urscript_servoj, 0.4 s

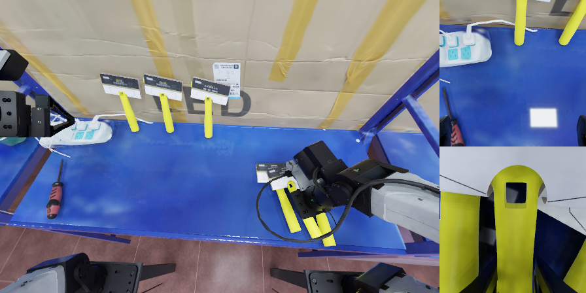R joints 27 77 38 -44 2 6, 196 -217 20, 12 1 -99, 36 -93 3, 28. L joints 13 68 83 -72 7 11, 273 352 279, 56 0 -83, 0 -100 0, 96. Camera 55 1 550, 52 3 -85, 3 -100 -1
servoj([0.4720, 1.3514, 0.6623, -0.7703, 0.0398, 0.1045]) # right
rq_move(183) # right
servoj([0.2317, 1.1944, 1.4560, -1.2512, 0.1305, 0.1973]) # left
rq_move(7) # left

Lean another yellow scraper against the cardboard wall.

servoj([0.4720, 1.3514, 0.6623, -0.7703, 0.0389, 0.1057]) # right
rq_move(204) # right
rq_move(6) # left
